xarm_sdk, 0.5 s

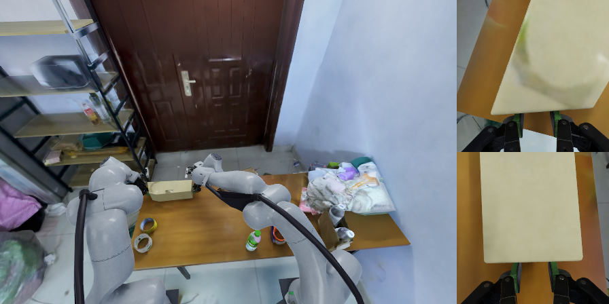R 623 196 55, -2 50 -87, 100 0 -2, 38. L 619 504 64, -2 -40 -92, -92 -35 18, 37. Camera -97 5 1118, 70 -5 -71, -8 -100 -1
right.set_servo_cartesian([623.0, 196.4, 55.2, -178.4, -29.9, 89.2])
right.set_gripper_position(372)
left.set_servo_cartesian([619.4, 503.8, 63.7, 169.1, -20.7, -65.0])
left.set_gripper_position(362)

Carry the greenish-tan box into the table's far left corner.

right.set_servo_cartesian([628.5, 186.6, 51.2, -179.9, -30.1, 90.0])
right.set_gripper_position(378)
left.set_servo_cartesian([624.0, 513.7, 53.4, 169.1, -23.5, -65.9])
left.set_gripper_position(363)
